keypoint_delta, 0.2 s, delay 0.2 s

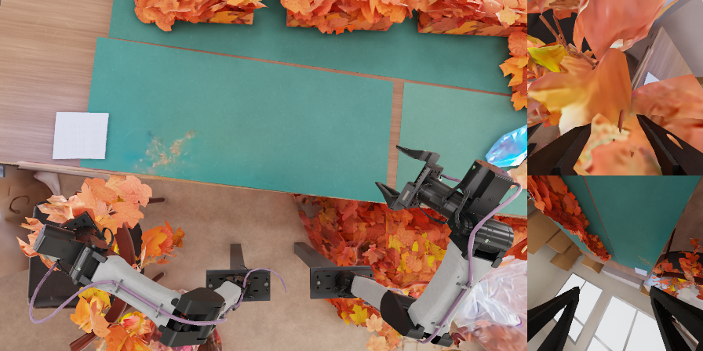R 360 710 55, -50 67 54, -30 45 -84, 89. L -397 925 -88, -45 86 25, -37 -43 82, 42. Camera 1098, 10 99 5, 100 -10 0

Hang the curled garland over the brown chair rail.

R500500500501498504498502496 L490554505511511496502501499
